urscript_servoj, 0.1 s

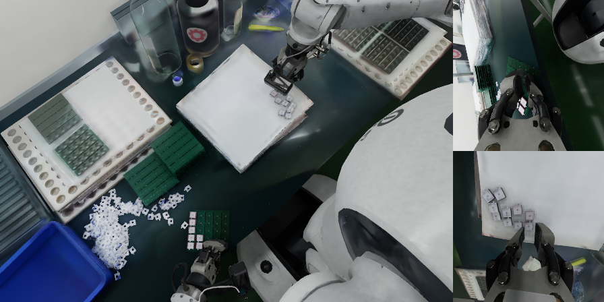R joints -21 -43 10 -96 -34 -52 59, 384 -146 80, -6 30 -95, 97 22 1, 20. L joints 134 -40 -95 -99 145 0 49, 163 285 15, 30 -76 -58, -65 28 -71, 0. Camera 158 261 819, 23 -20 -95, -66 -75 0
servoj([-0.3723, -0.7511, 0.1807, -1.6715, -0.5986, -0.9137, 1.0292]) # right
rq_move(213) # right
servoj([2.3340, -0.6999, -1.6592, -1.7350, 2.5341, 0.0062, 0.8570]) # left
rq_move(255) # left

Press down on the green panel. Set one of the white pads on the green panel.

servoj([-0.3650, -0.7561, 0.1547, -1.6630, -0.6146, -0.9073, 0.9985]) # right
rq_move(215) # right
servoj([2.3257, -0.7026, -1.6523, -1.7249, 2.5353, 0.0116, 0.8600]) # left
rq_move(254) # left
